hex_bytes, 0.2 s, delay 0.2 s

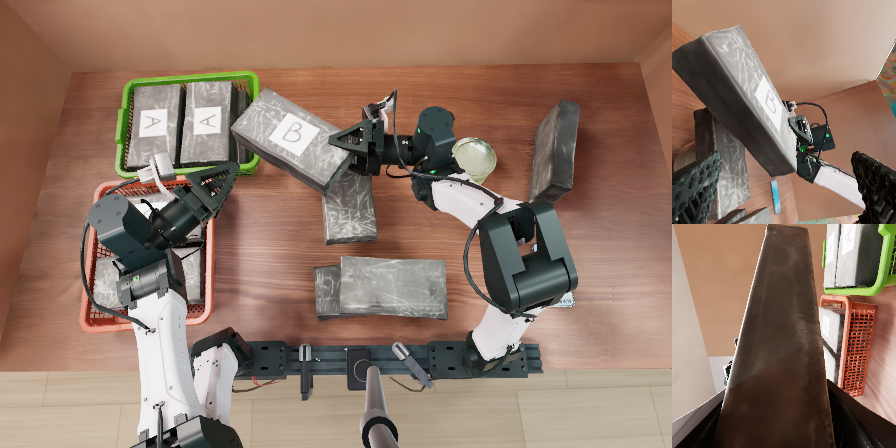R -16 663 364, -100 1 5, 1 100 -1, 49. L -191 604 281, 68 9 73, 32 -93 -19, 88. Camera 913, -2 95 31, 100 2 0

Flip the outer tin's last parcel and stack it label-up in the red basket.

7FC7EA7FD8058137EBEDF79876F8EB7818946E7004
